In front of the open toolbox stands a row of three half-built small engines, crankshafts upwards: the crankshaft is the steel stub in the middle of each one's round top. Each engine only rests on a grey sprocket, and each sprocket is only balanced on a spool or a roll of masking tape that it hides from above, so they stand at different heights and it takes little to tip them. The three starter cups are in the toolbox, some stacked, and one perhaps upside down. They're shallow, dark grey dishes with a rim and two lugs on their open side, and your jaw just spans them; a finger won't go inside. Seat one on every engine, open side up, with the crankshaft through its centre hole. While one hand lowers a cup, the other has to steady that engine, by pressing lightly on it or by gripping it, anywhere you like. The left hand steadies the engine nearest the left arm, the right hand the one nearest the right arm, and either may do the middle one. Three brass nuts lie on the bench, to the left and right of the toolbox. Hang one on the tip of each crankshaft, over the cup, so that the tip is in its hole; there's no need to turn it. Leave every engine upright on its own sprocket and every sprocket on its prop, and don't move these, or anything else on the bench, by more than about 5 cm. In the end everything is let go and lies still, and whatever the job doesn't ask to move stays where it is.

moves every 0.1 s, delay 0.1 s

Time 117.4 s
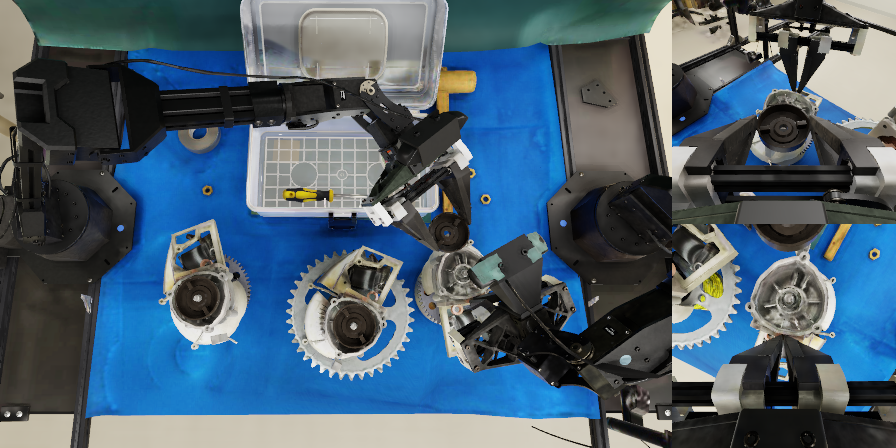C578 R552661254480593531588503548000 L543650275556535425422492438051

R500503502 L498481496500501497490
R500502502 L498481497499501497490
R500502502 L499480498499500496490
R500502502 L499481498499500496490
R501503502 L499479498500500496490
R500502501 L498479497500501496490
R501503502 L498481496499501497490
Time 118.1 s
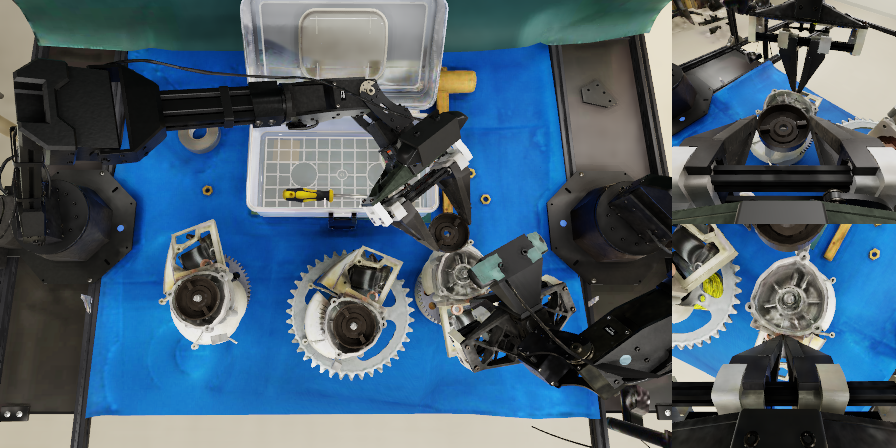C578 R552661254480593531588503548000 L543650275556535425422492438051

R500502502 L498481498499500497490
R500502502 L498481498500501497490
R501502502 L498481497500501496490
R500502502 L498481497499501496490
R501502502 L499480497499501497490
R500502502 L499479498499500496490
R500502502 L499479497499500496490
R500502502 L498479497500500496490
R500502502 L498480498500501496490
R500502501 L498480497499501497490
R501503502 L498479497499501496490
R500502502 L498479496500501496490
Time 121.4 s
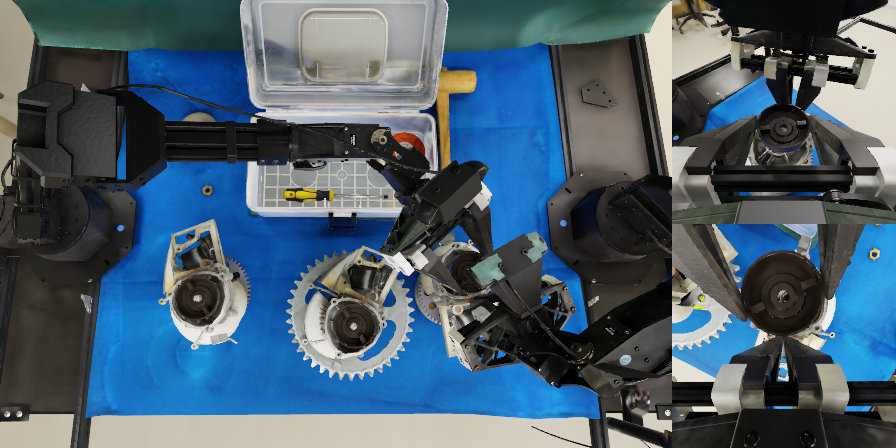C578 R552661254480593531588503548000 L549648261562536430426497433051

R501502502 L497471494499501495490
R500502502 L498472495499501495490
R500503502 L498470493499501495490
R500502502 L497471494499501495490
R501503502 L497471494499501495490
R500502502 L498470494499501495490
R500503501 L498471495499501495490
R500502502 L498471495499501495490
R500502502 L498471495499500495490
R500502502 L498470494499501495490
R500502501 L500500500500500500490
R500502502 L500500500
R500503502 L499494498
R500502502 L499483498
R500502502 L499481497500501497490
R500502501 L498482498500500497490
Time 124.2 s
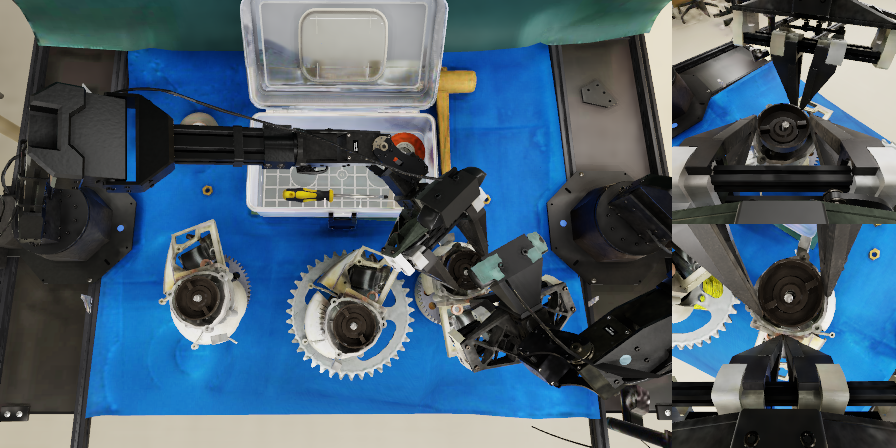C578 R552661254480593531588503548000 L550655263563539433428496431051

R500502502 L498480493499501497490
R500502502 L498480492499501497490
R500502501 L498480493499501497490
R500502502 L498481493499501497490
R500503502 L498478493499501496490
L497480493499502497490
R501502502 L497480492499502497490
R501502502 L498480494499501497490
R501503501 L498479494500501496490
R500503501 L498479493499501496490
R500502502 L498480493499501497490
R500503502 L498480493499501497490
R500502501 L497479493500502496490
R500502502 L498479493500501496490
R500502502 L498479494499501496490
R500502502 L498479494499501496490
R500502502 L498478493499501496490
R500503502 L500500500500500500490
R500502502 L500500500
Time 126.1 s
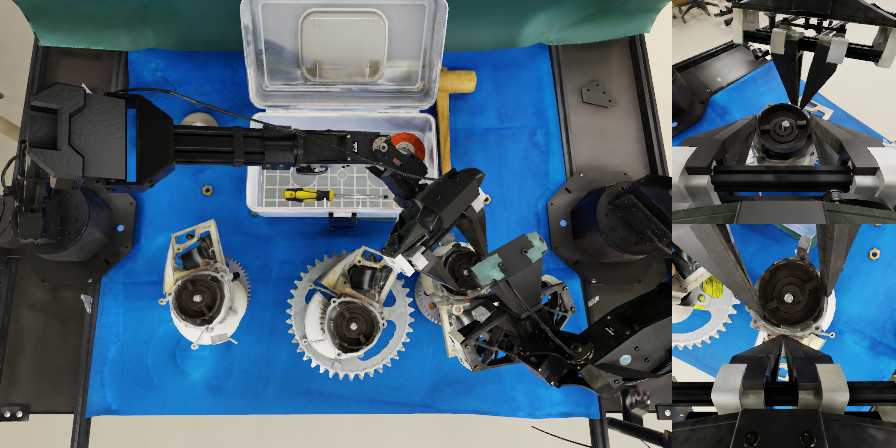C578 R552661254480593531588503548000 L550656263563539433428496430051

R500502502 L499497500
R500502502 L499497498
R500502501 L499496499
R500502502 L498495498
R500502502 L498492498
R500503502 L497490497501502499490
R500502501 L496488496
R500502502 L496487496501502498490
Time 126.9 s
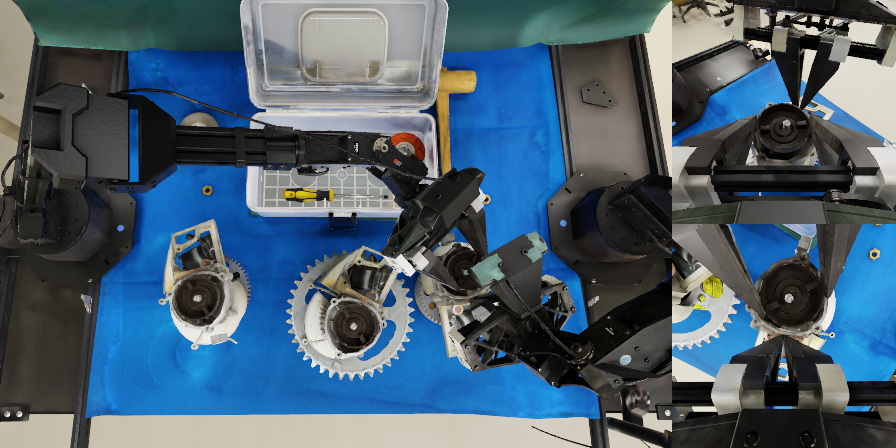C578 R552661254480593531588503548000 L550656263563539433428495430051

R500502502 L496486496
R501502501 L496487496
R501503502 L496488497500502498514
R500502502 L496487497500502498512
R500503501 L496487495500502498510
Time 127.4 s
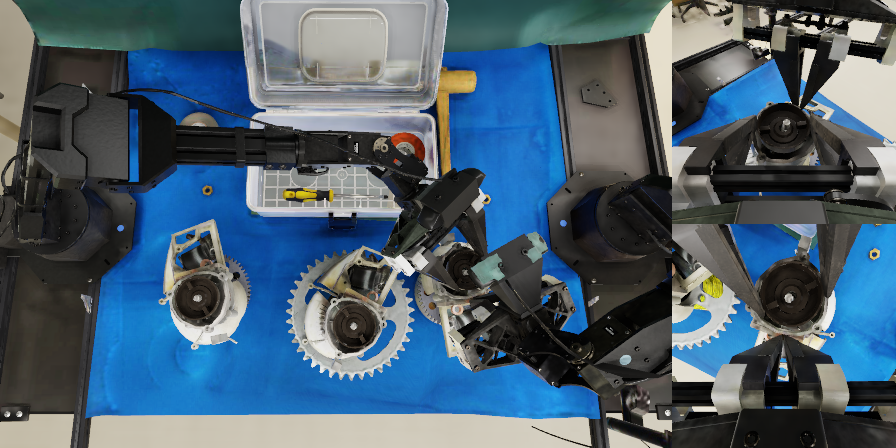C578 R552661254480593531588503548000 L550657263562540432428495431056

R501503502 L497483497
R500502501 L498482496500501497500
R500502501 L498482497499501497500
R500502501 L498482498500501497500
R500495501 L498475498500501497500
R501490500 L496469497499501497500
R503474504 L494449500499501497500
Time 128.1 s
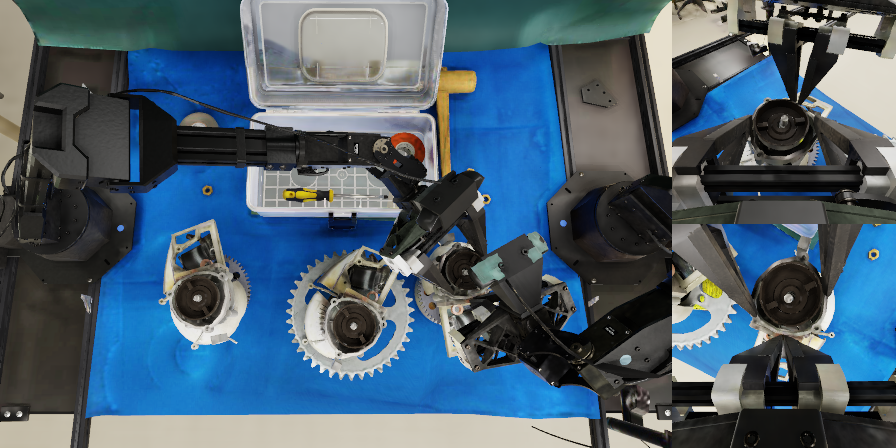C578 R553661254480593531588502547000 L550658263561541432428495431062

R504460506 L491432502500501497500
R504464511497498501500 L485425510504502492500
R503475514496496501500 L478431518507502489500
R502483517495495501500 L473441524508502490500
R502490512497497500500 L479455518506501492500
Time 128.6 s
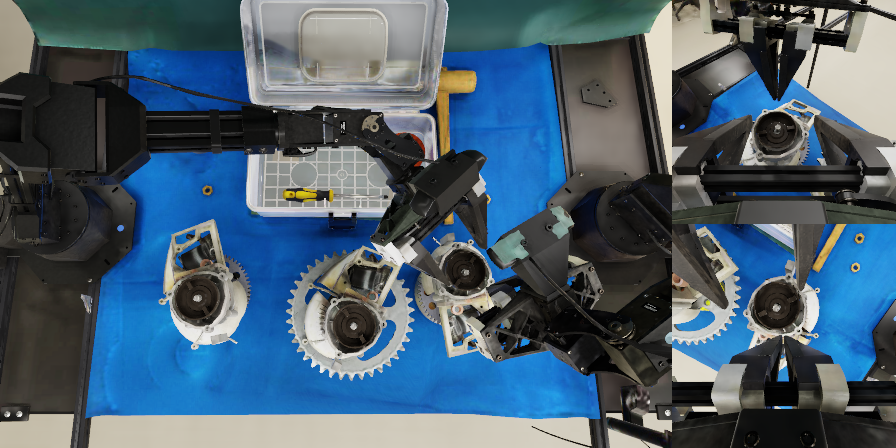C578 R555649258480594529586503551000 L544644266560543433426498433062

R501495513496495500500 L475462516507502493500
R503499516494491500500 L467466516509503493500
R502498520493490501500 L461463517510503493500
R501499514495493501500 L471466515507501493500
R502501515495493502536 L469473513508502495500
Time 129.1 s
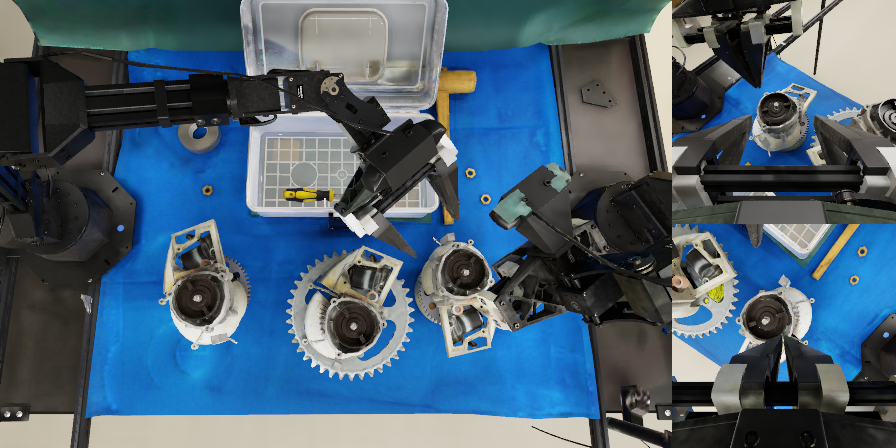C578 R556647266477595519580508560000 L533637274560548436424510436062

R503502518495491502536 L463476511509503495500
R503502523494490503526 L457476513510504495500
R502502517496493502507 L468478510507503496500
R501505518497493503500 L468480511508502496500
R502508522498491504500 L463482510509503496500
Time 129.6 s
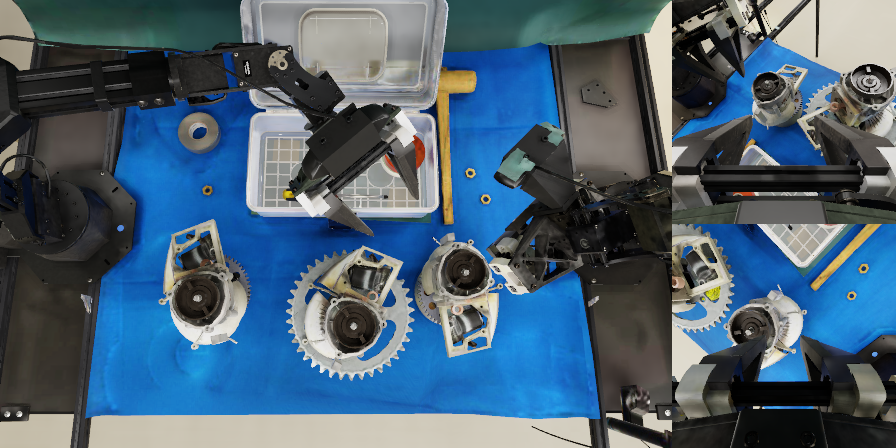C578 R558647274471595508570515570036 L520635279558555440422519441062

R503510527498490505500 L457482512510503496500
R502508520498493504500 L468482509507502496500
R502511520500493504500 L468487509507502497474
R503516523502491504500 L464492511509503498474
R502519529502490505500 L458493512510503498484
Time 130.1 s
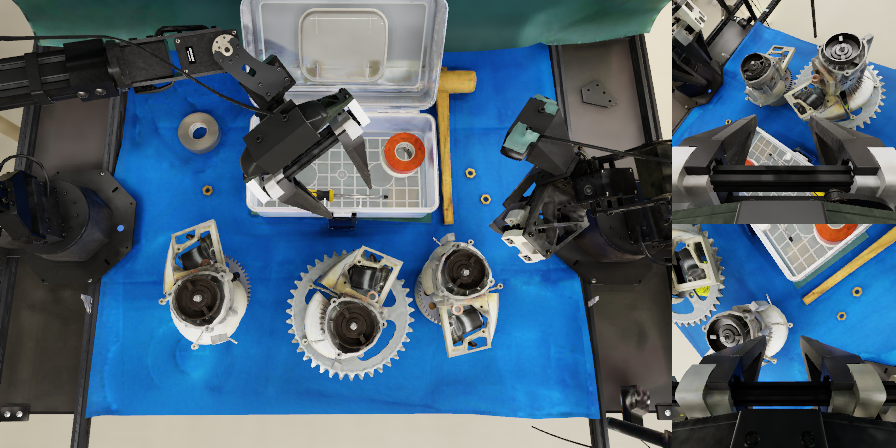C578 R560651284464593503557519580036 L506634283556562445419527447046

R500515521501494503500 L469492509507502498500
R500517520502495502500 L470496508506502499500
R501521521505491502500 L466502510507502500500
R501524527506491503500 L461506511508503501500
R500517520504495502500 L471501508507502500500
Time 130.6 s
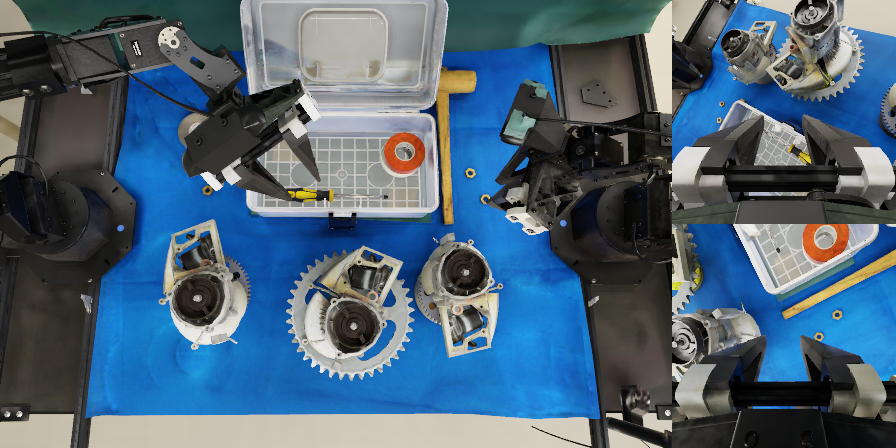C578 R561659295460591503543516589036 L492636288553569451417532454037

R501519518504495501500 L473506508506502502500
R501522518506493500500 L470512508506503503500
R501526524508493500500 L466517510507504505500
R500520517505495500500 L475510507505502503500
R500520515503497499500 L476513507504503504500
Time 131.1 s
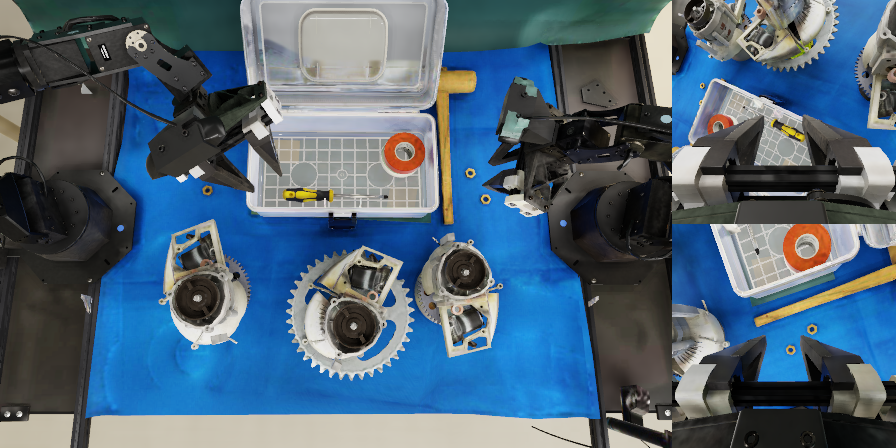C578 R563667304457590508531507595036 L479643293547577456413531461037

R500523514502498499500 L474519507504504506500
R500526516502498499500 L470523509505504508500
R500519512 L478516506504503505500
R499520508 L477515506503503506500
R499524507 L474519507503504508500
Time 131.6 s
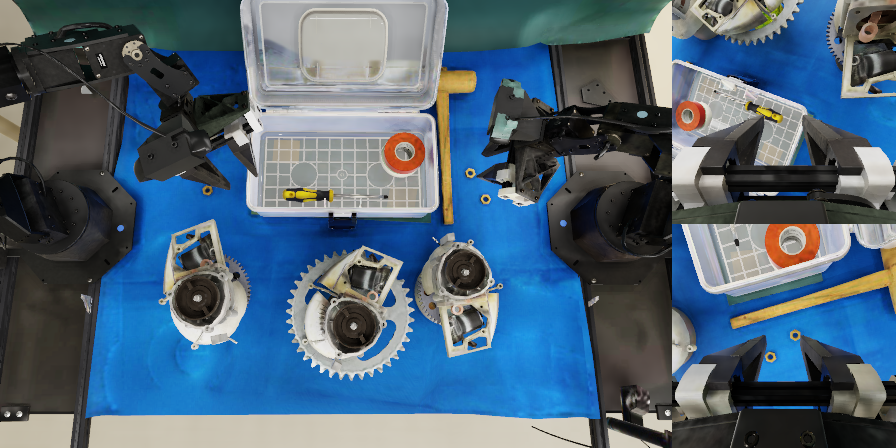C578 R563675310457590510526502596036 L469653296536584459408524468037

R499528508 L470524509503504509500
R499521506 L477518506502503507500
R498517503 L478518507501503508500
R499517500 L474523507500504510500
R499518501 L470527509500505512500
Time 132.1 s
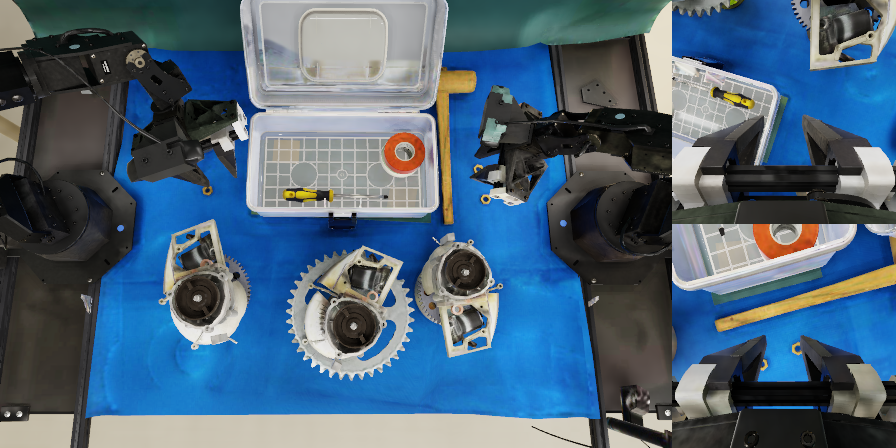C578 R563684312457590510526502597036 L459663299523589461404513474037

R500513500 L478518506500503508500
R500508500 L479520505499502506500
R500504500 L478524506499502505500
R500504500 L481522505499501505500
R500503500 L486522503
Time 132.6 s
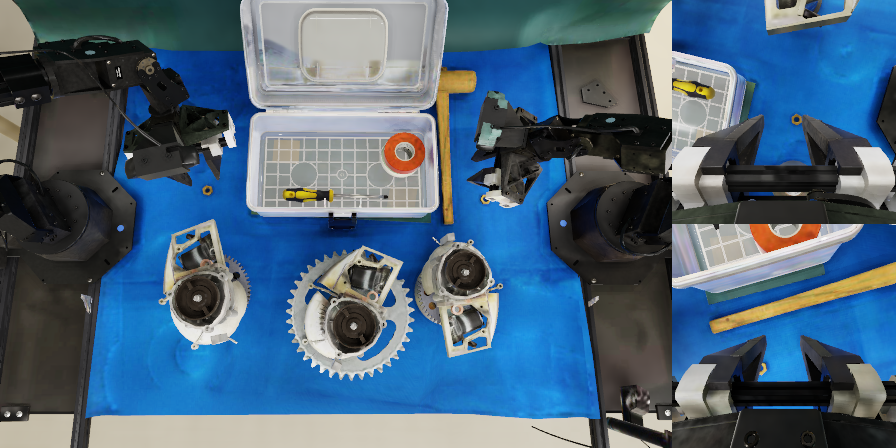C578 R563687312457590509526502596036 L450674303511591460402502479037

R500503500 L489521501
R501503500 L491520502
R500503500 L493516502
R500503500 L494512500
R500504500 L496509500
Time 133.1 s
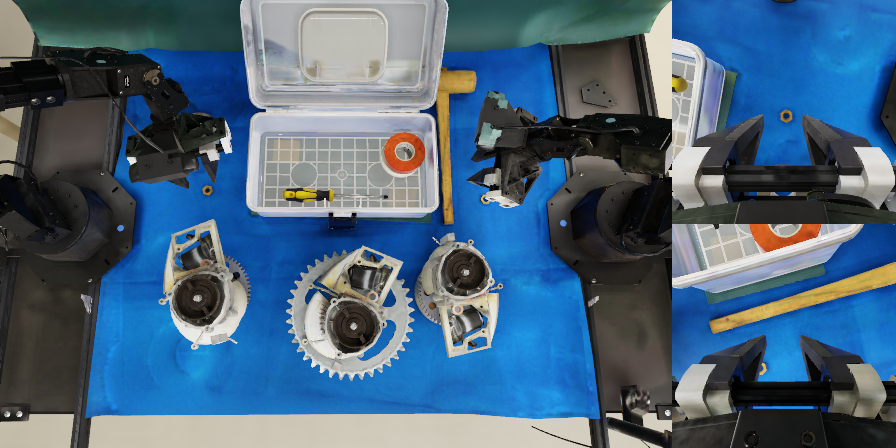C578 R563687312457590509526502596036 L446683304509591460402500479037

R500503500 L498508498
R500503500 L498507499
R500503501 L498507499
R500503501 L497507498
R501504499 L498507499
